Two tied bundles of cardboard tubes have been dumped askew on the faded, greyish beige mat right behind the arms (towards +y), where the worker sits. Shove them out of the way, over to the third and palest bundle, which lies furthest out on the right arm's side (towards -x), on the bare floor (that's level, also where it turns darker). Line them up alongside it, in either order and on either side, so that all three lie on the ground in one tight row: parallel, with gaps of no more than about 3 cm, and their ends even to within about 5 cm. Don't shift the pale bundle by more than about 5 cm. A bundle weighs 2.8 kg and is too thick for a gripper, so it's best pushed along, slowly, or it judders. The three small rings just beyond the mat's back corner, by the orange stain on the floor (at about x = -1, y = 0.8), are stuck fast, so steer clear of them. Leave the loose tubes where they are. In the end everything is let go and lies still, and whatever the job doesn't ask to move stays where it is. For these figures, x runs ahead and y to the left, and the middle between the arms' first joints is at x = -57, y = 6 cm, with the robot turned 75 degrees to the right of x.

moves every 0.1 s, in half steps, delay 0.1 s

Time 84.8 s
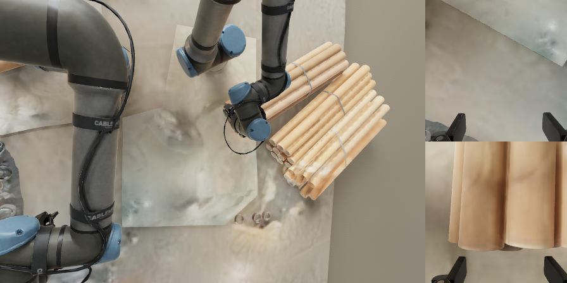C613 R622746249518598512554500416088 L465703170518598510547500412088

R519496514
R519496512
R519496510
R523496510
R523496510
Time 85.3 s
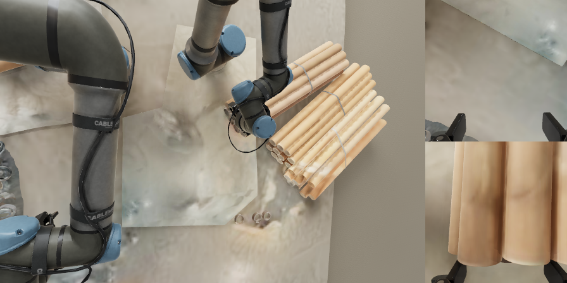C613 R626745251518598512554500416088 L465703170518598510547500412088

R523498510500498500500
R521498510
R523498510
R523496510
R523496510
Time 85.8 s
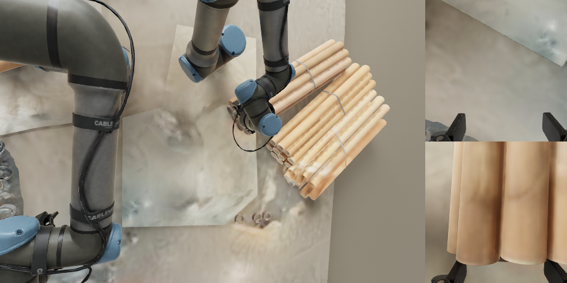C613 R631744253517598512555500416088 L465703170518598510547500412088

R521496510
R523498510500498500500
R523498510
R523496510
R521496510
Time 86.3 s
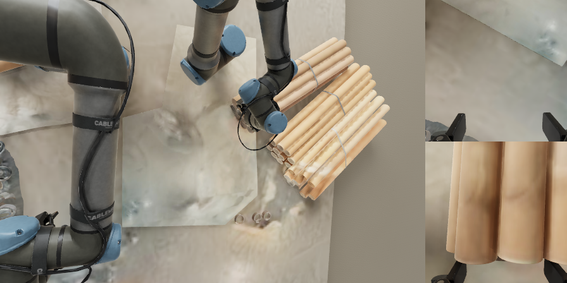C613 R636743255517598512555500417088 L465703170518598510547500412088

R523496510500498498500
R523496510
R523496508
R523496508
R523496508
